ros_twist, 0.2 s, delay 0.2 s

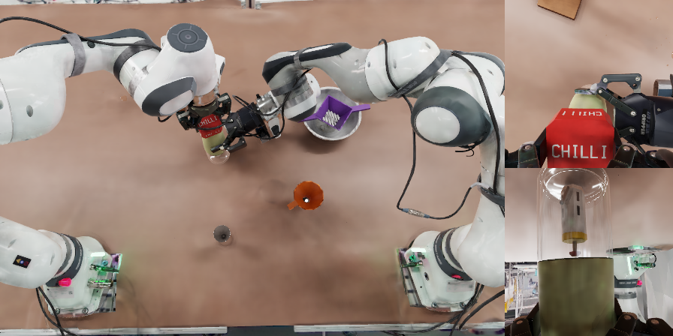R 333 140 136, -38 89 -23, -92 -39 0, 68. L 340 129 231, 3 3 -100, 42 -91 -2, 62. Camera -82 9 1055, 33 0 -94, -1 -100 -1

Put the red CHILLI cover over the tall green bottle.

right_twist: {linear: {x: 0.000, y: 0.000, z: 0.000}, angular: {x: 0.00, y: 0.00, z: 0.00}}
right_gripper: {position: 0.028}
left_twist: {linear: {x: 0.000, y: 0.000, z: 0.000}, angular: {x: 0.00, y: 0.00, z: 0.00}}
left_gripper: {position: 0.022}
